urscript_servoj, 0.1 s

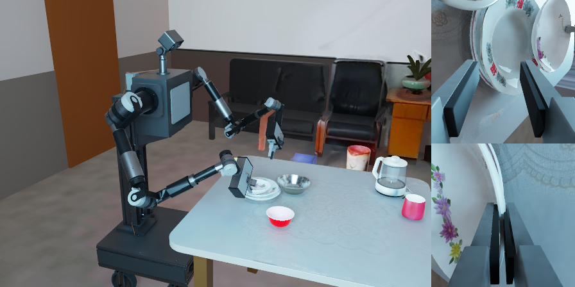R joints 132 -61 -108 -87 70 93 32, 589 -239 88, 21 60 -77, -3 -78 -62, 2. L joints -123 -88 122 -95 -58 87 -37, 615 66 141, 1 -75 -66, -18 -65 73, 26. Torso joints 486. Base. Head 0 46. Camera 952 -1749 874, -31 89 -34, 94 33 0
servoj([2.3001, -1.0715, -1.8874, -1.5234, 1.2245, 1.6250, 0.5530]) # right
rq_move(248) # right
servoj([-2.1550, -1.5273, 2.1210, -1.6595, -1.0084, 1.5198, -0.6486]) # left
rq_move(175) # left
set_torso([0.486])
set_base([0.000, 0.000, 0.0000])
set_head([-0.0002, 0.7995])

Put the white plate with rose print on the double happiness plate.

servoj([2.3251, -1.1506, -1.9893, -1.5293, 1.1721, 1.5594, 0.6218]) # right
rq_move(254) # right
rq_move(174) # left
set_base([0.000, 0.000, 0.0026])
